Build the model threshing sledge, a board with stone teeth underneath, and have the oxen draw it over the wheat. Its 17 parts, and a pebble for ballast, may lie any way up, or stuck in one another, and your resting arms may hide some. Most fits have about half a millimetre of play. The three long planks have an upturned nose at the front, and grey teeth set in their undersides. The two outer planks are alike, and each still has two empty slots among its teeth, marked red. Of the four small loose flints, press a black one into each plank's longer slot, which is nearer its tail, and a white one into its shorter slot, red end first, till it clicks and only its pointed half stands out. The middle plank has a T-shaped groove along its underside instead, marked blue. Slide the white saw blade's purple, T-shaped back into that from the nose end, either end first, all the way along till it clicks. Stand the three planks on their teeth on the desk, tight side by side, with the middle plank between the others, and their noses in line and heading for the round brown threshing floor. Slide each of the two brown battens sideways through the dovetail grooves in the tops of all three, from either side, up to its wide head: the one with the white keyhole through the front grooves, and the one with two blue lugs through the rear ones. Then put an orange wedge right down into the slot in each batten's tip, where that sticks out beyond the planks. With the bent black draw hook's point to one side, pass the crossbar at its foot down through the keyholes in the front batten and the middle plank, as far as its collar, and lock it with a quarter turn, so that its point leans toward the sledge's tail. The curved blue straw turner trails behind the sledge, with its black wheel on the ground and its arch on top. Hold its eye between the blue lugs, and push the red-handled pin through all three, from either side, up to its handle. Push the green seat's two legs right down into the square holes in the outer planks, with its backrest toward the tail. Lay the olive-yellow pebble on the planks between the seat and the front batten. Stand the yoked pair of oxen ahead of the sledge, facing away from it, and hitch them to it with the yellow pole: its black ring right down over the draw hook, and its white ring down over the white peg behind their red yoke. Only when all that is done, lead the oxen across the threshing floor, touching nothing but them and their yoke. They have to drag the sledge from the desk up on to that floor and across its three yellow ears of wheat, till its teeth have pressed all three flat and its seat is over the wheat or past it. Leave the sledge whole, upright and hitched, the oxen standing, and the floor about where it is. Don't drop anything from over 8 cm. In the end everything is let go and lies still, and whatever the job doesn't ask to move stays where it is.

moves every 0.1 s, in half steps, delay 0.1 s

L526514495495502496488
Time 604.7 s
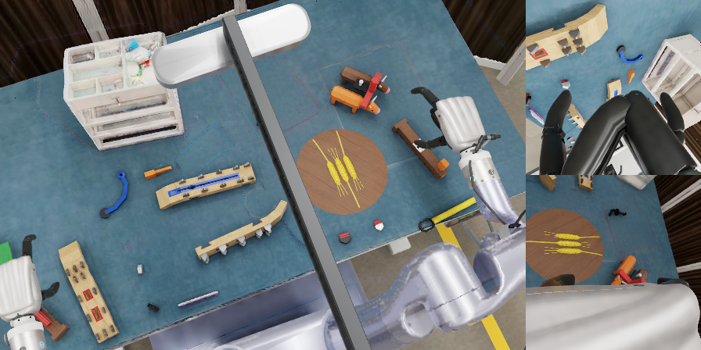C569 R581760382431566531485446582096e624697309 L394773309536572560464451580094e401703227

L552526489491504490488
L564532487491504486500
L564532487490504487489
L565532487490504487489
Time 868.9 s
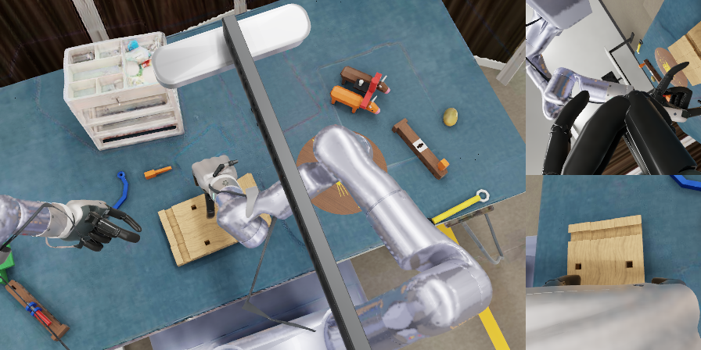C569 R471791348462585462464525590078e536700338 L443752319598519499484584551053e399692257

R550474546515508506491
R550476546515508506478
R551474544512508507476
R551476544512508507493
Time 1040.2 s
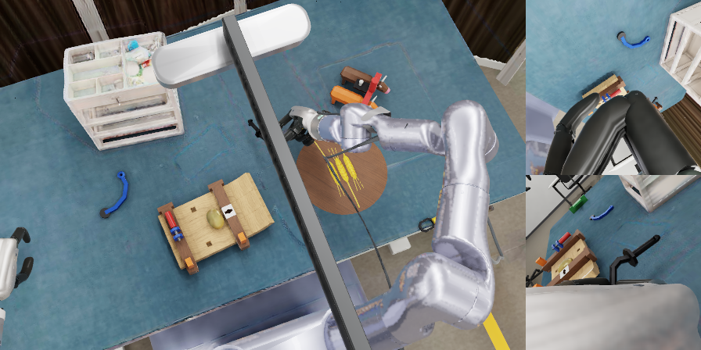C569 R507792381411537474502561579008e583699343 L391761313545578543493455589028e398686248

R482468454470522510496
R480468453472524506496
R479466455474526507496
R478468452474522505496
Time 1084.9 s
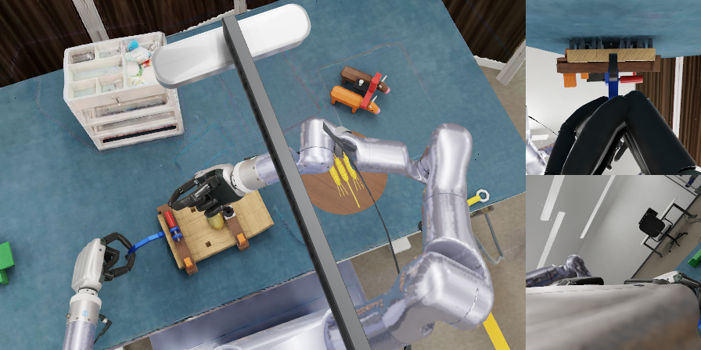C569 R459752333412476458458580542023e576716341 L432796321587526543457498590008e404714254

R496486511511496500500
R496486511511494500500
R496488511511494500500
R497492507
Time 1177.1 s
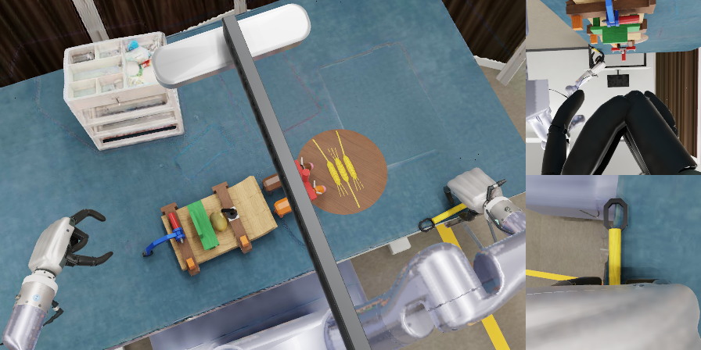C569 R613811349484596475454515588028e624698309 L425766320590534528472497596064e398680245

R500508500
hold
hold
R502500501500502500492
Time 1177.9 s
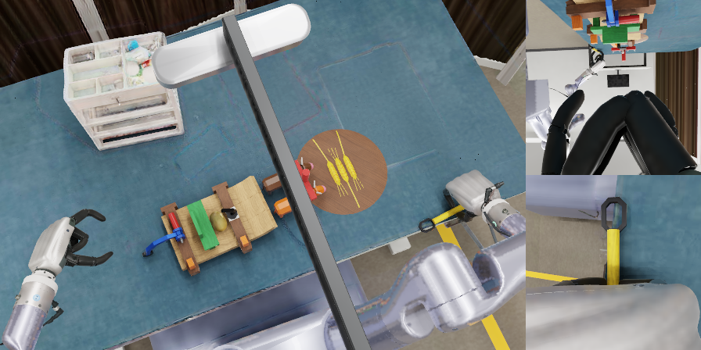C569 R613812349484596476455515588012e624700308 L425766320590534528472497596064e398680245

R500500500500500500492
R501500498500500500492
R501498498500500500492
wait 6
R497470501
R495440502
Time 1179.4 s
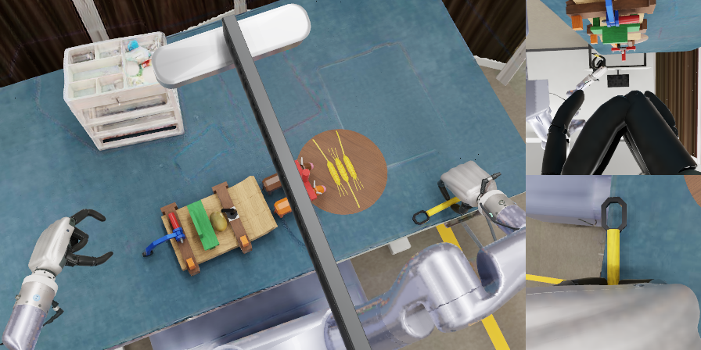C569 R604801352480595476456513589012e623689310 L425766320590534528472497596064e398680245

R465486518500504504492
R449484520500506506492
R434478530501504509492
R458486520500504506492
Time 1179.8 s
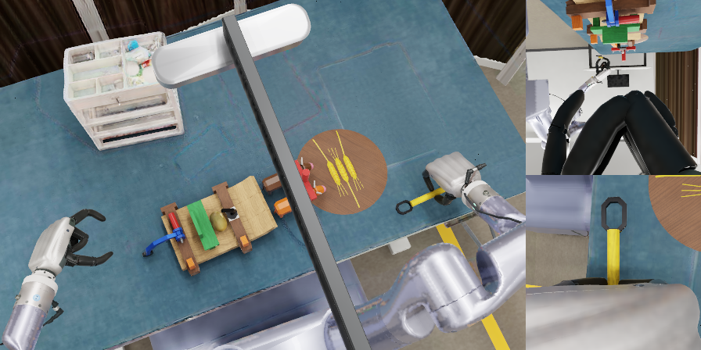C569 R594798356475594476458512590012e622686313 L425766320590534528472497596064e398680245

R458486520500504506492
R445484523500504506492
R432478529501504509492
R456486519500504506492
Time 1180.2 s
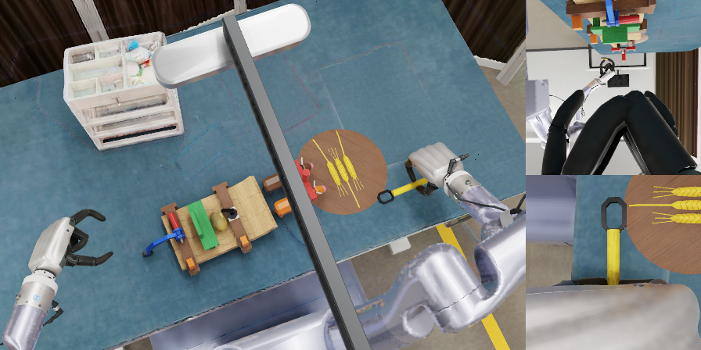C569 R582794360470593477460509591012e619685317 L425766320590534528472497596064e398680245

R456486519500504504492
R445482523500506504492
R431478528501506509492
R454486518501504507492
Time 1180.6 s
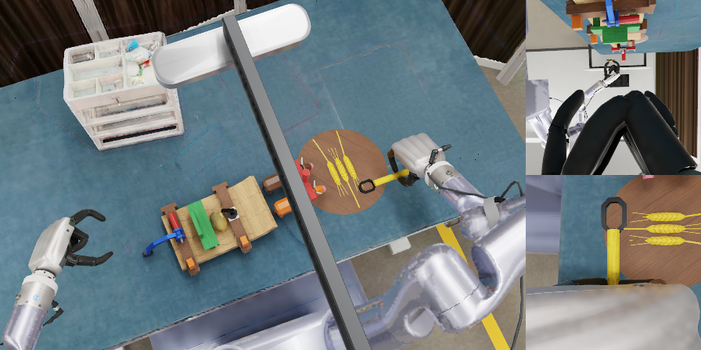C569 R572790365467592479462507592012e616685321 L425766320590534528472497596064e398680245

R453486516503502503492
R442482520504504501492
R428478525504506506492
R452486517503504503492
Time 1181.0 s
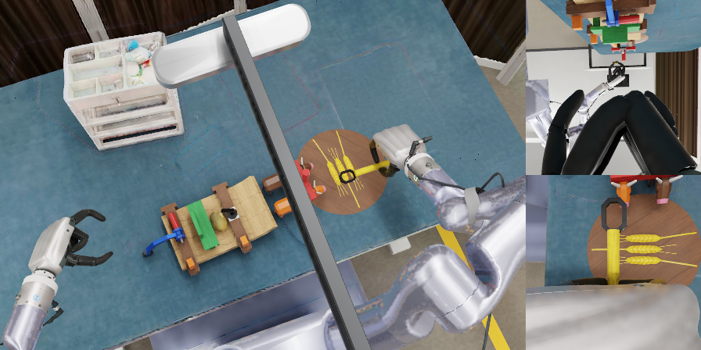C569 R562787368465592482464505593012e612686326 L425766320590534528472497596064e398680245

R453486516504504501492
R442482520507504499492
R428476523508504501492
R451484515
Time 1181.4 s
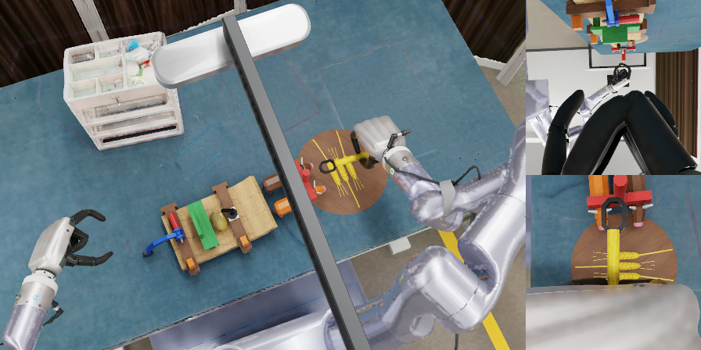C569 R551784372465593487466500594012e606689332 L425766320590534528472497596064e398680245

R452486511505502498492
R443484514507504494492
R425478515508504497492
R451486510507502499492
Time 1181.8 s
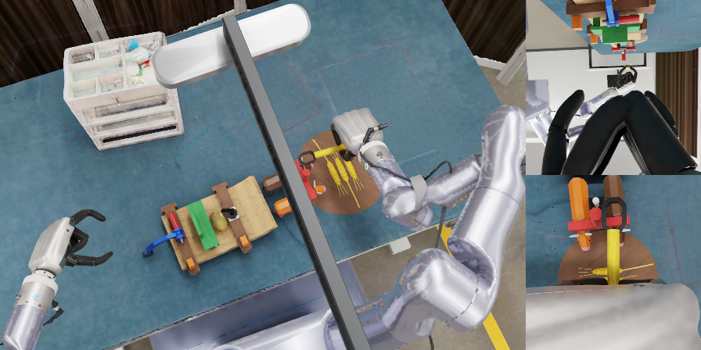C569 R540780375468595493468497595012e596693338 L425766320590534528472497596064e398680245

R449490499503500497492
R440490493503502493492
R422484490505500493492
R451492493502500494492
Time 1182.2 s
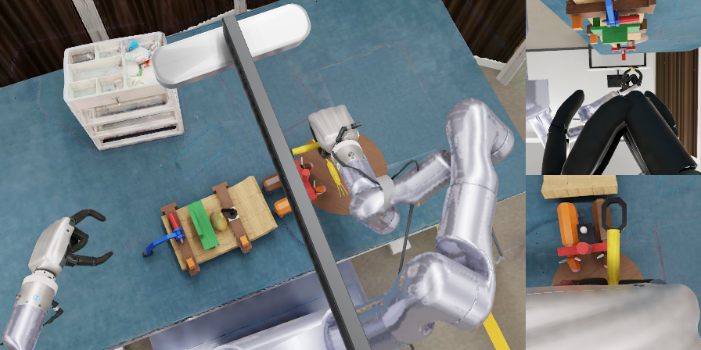C569 R528777375473596496468495595012e583697343 L425766320590534528472497596064e398680245

R454498480499498493492
R451500467498498488492
R434500456497496490492
R457500472499498493492
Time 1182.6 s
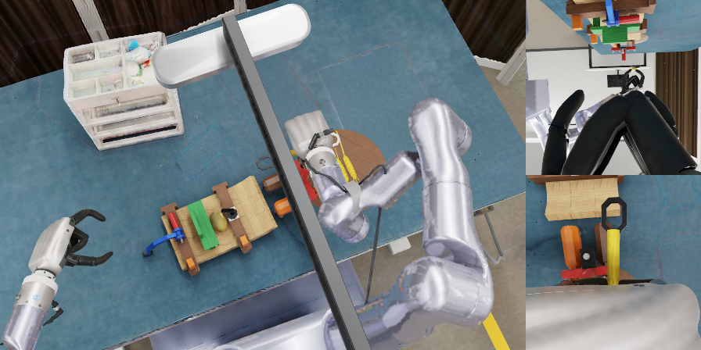C569 R518777369479598495466498594012e569700345 L425766320590534528472497596064e398680245

R462502465497498492492
R460504456494496487492
R445506444493494486492
R463504464495498491492
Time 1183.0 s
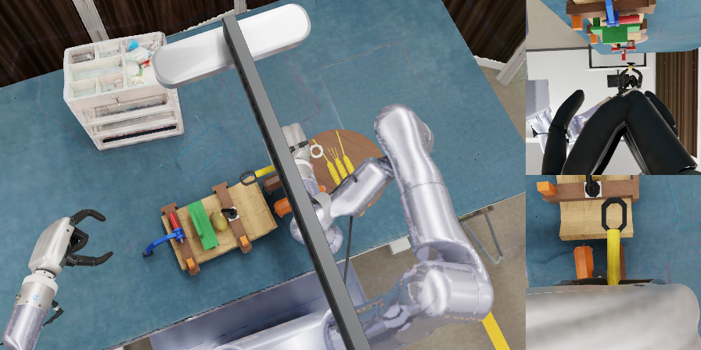C569 R509777361487599491463504593012e556703344 L425766320590534528472497596064e398680245

R465504464497496492492
R467504465497496490492
R463504459495496491492
R473504470497498492492
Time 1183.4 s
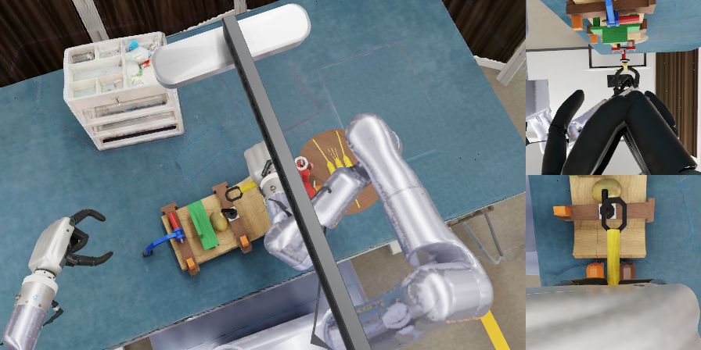C569 R502778354493599488461508592012e545704342 L425766320590534528472497596064e398680245

R476504473496498494492
R486502481
R491508490e481492493
R496516494e485494494
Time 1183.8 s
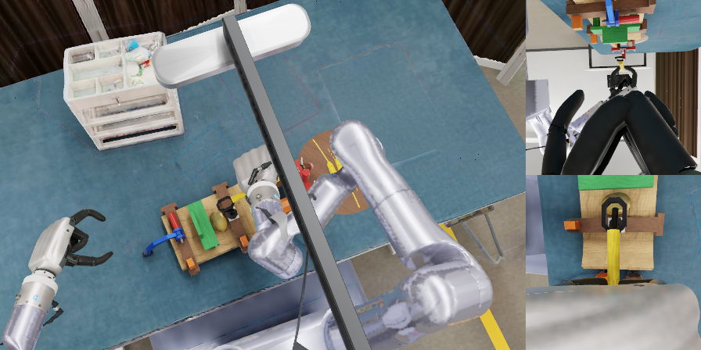C569 R499779350495599487461510592012e540705339 L425766320590534528472497596064e398680245

R498518495
R498516495
R496516494499498497492
R495516496
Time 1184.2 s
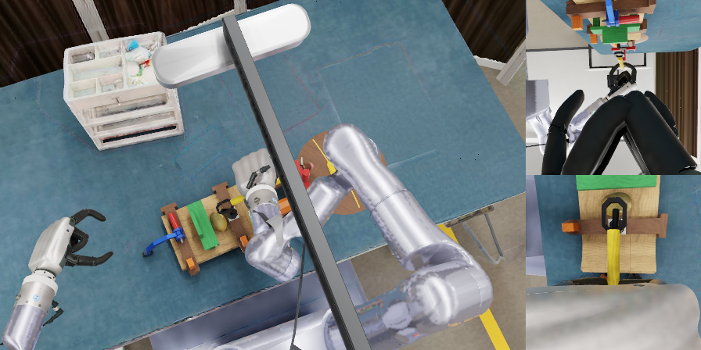C569 R498782350497599486461511591012e538705339 L425766320590534528472497596064e398680245

R497512497
R499506497
hold
hold
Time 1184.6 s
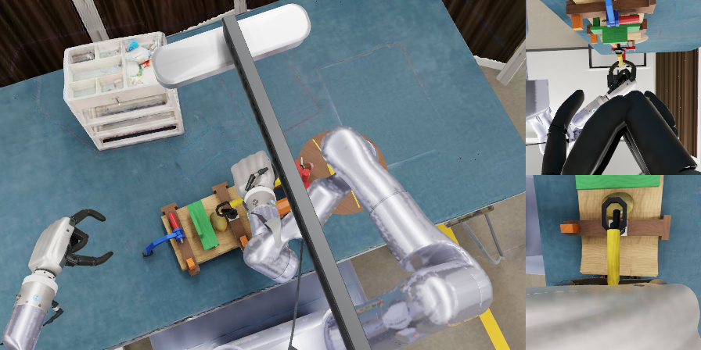C569 R498783349497599486460512591012e538706338 L425766320590534528472497596064e398680245

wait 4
R497508501496500499492
R497516503493498497492
R503520503
R510518506
R515516506
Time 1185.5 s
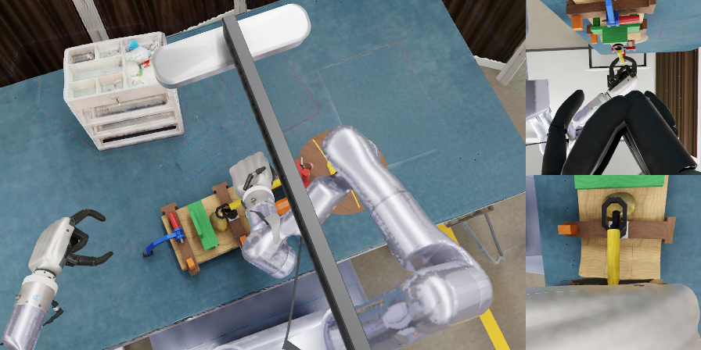C569 R498787350499599483459515590012e539706339 L425766320590534528472497596064e398680245

R513516505
R507510503
R506510500
R506512500
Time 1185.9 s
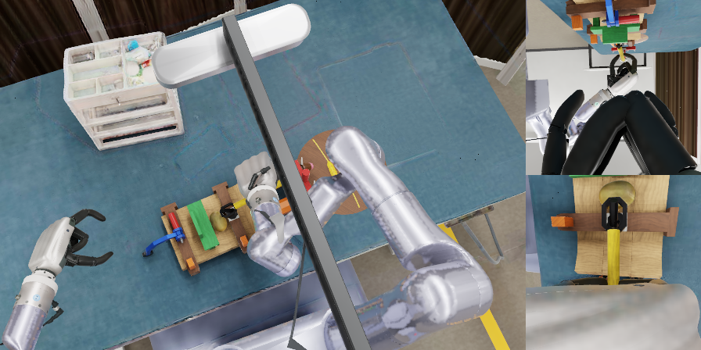C569 R500789351499599483459515590012e540708339 L425766320590534528472497596064e398680245

R508512501
R504512501
R502514501
R501516498
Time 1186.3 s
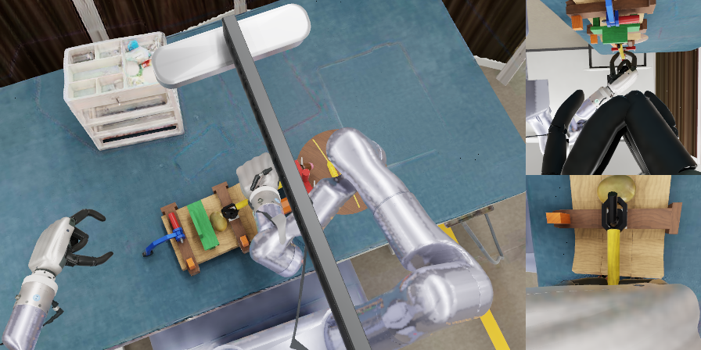C569 R500792351499599483460515590012e541709339 L425766320590534528472497596064e398680245

R502510501
hold
hold
hold
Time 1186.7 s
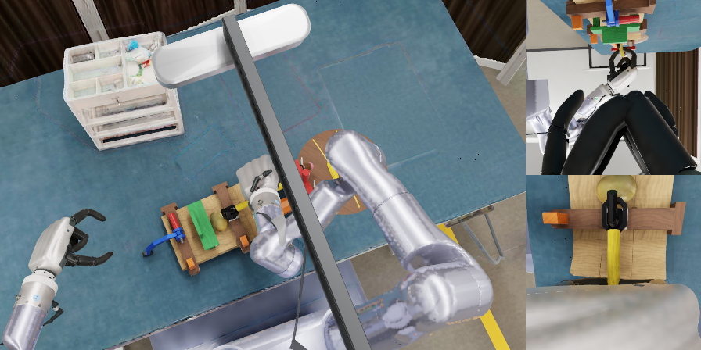C569 R501793351499599483459515590012e541710339 L425766320590534528472497596064e398680245

R502504501499500502492
R503510499496500505492
R501512496493500506492
R500512500494500509492
R500512500496500509492
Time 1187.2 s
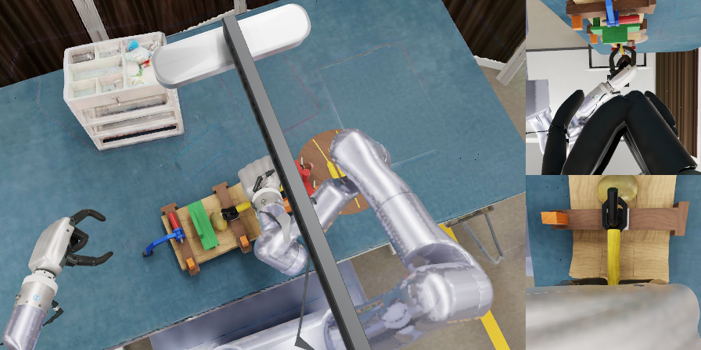C569 R500795350494598480459516590012e544711340 L425766320590534528472497596064e398680245

R502512501496500509492
R502506501498500506492
hold
hold
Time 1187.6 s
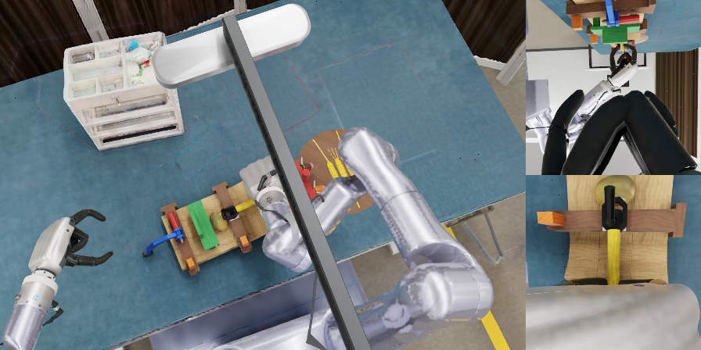C569 R500796351490597479458515590012e547712340 L425766320590534528472497596064e398680245

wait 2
R501502498498500499514
hold
R501502498498500499510
R500498500
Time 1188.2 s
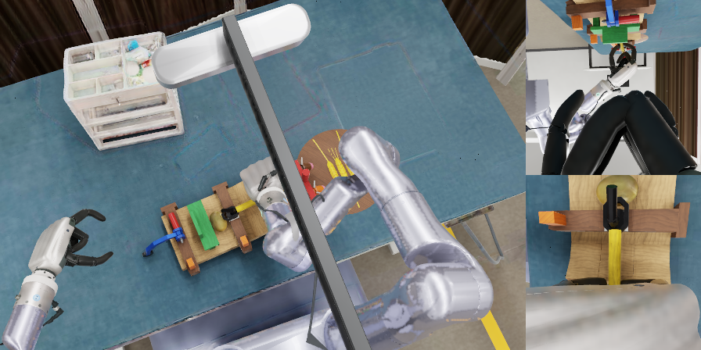C569 R501797350490597477458517589015e547711340 L425766320590534528472497596064e398680245

R499496502502500501510
R499496502502500501510
R499496502500500500506
R499496502
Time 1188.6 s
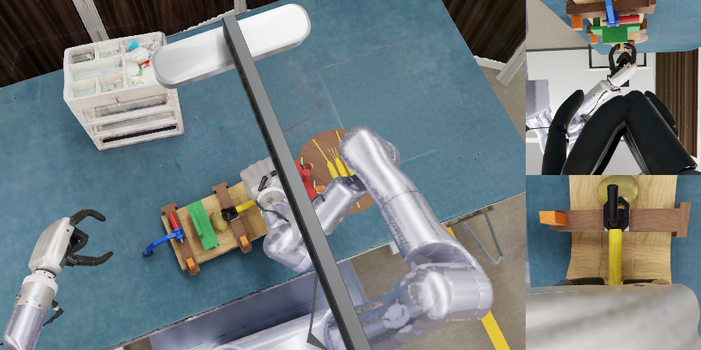C569 R501797350490597477458517589022e547711341 L425766320590534528472497596064e398680245

R500486504
R501474507
R500468511
R500468511
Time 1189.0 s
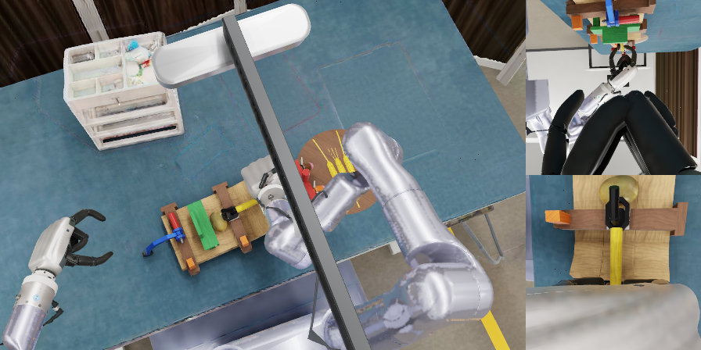C569 R501792351490597477458517589022e548709342 L425766320590534528472497596064e398680245

R500480506
R500492504
hold
hold
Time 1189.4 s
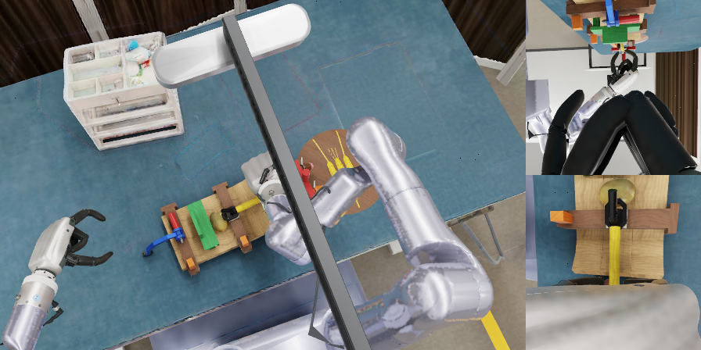C569 R502791352490597477458517589022e552704343 L425766320590534528472497596064e398680245

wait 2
R514454512490508509500
R532412522478516517500
R542396534475520520500
R542400525472520521500
R538400524472522521500
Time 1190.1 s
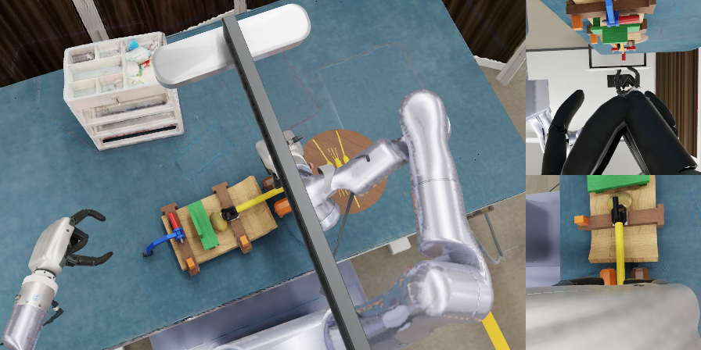C569 R509771357474589463466528590022e569690345 L425766320590534528472497596064e398680245

R535402520474522522500
R521420506480528518500
R511440494486536514500e514444482
R497464475493536508500e471462497
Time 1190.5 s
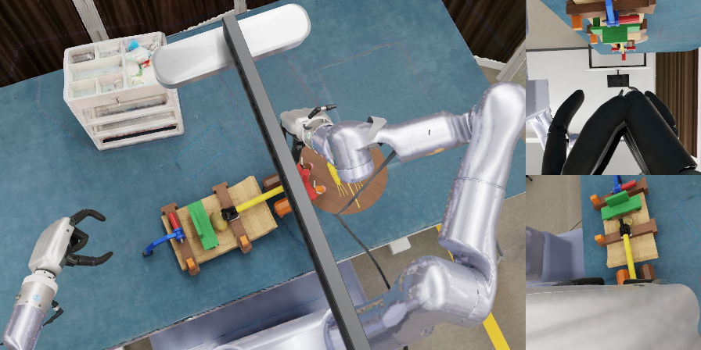C569 R514755358455578457481538590022e582676342 L425766320590534528472497596064e398680245

R492476471497536501500
R483492461501534498500
R480498460504534495500
R479508455503532493500
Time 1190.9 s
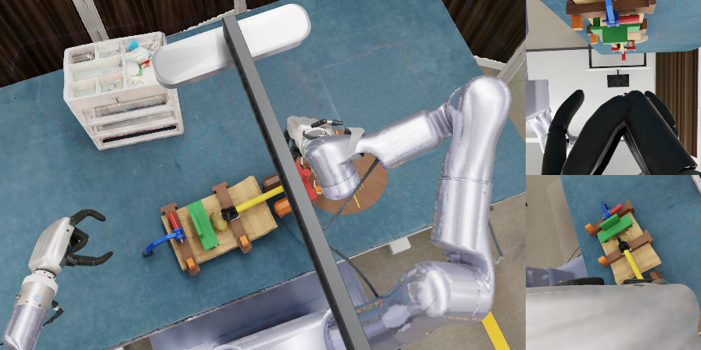C569 R511752351443578472507538592022e568673342 L425766320590534528472497596064e398680245

R478510457505534493500
R482514458506534491500
R485514462506534491500
R493518469507534492500
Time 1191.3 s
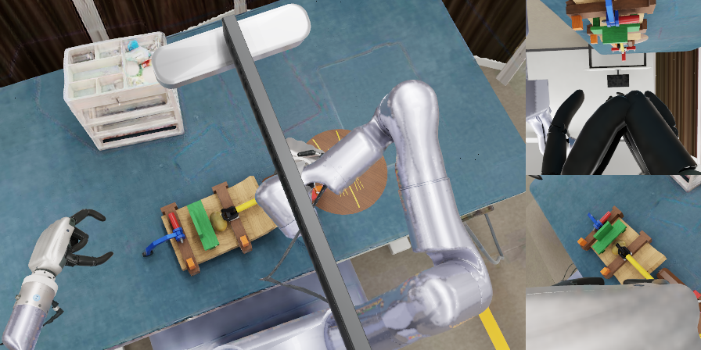C569 R507754344441580492533534588022e547674340 L425766320590534528472497596064e398680245

R497522475507534492500e419494461
R505524487510534491500e429490461
R510526496512534492500
R525534508514534493500
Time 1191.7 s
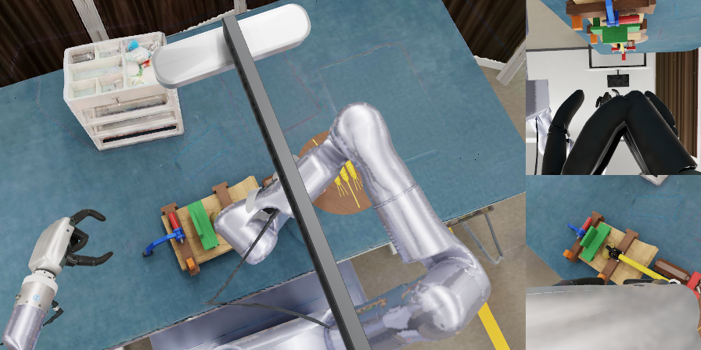C569 R507759341445582513557526578022e532676334 L425766320590534528472497596064e398680245

R534538518516534493500
R543540528516530491500e473516483
R547540534516528491500e478512485
R531526525511520494500
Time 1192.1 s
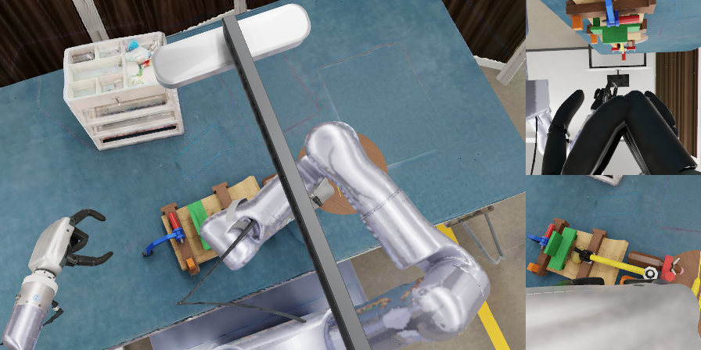C569 R515766347454581536575514565022e526682332 L425766320590534528472497596064e398680245

R528528522509518495500
R533530526512522496500
R533528526511520494500
R518516514506510496500e488506491
